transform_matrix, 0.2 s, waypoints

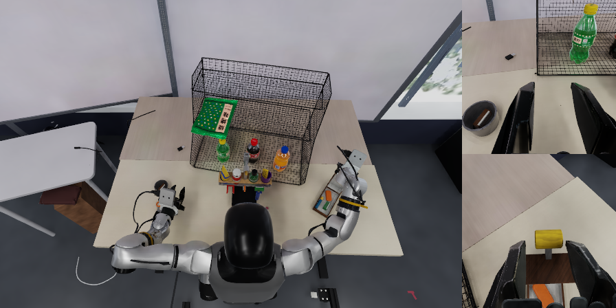R 350 -409 162, 58 -43 -69, -60 -80 -2, 35. L 270 240 160, 95 -20 -24, -21 -98 -1, 30. Camera -150 38 1027, 55 1 -83, 0 -100 -1
right matrix: 0.547 -0.604 0.580 0.350 -0.428 -0.797 -0.426 -0.409 0.719 -0.015 -0.695 0.162; gripper: 0.035
left matrix: 0.234 -0.207 0.950 0.270 -0.057 -0.978 -0.199 0.240 0.971 -0.008 -0.241 0.160; gripper: 0.030

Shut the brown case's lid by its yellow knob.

right matrix: 0.552 -0.594 0.585 0.358 -0.420 -0.804 -0.421 -0.417 0.720 -0.013 -0.694 0.151; gripper: 0.036
left matrix: 0.234 -0.208 0.950 0.271 -0.056 -0.978 -0.200 0.240 0.971 -0.007 -0.240 0.160; gripper: 0.031
